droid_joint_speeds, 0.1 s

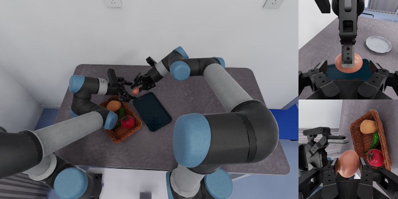R joints -178 -83 105 -89 -38 -28, 438 45 267, -27 77 -57, 19 -54 -82, 40. L joints -208 -91 135 -182 -125 27, 431 62 264, 27 -79 -55, -95 -33 0, 85. Camera -86 -33 967, 55 1 -84, 0 -100 -2

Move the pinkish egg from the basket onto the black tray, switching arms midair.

[0.00, 0.00, 0.00, 0.00, 0.00, 0.00, 0.99, 0.32, -0.44, -0.07, 0.68, -0.23, 0.28, 0.00]
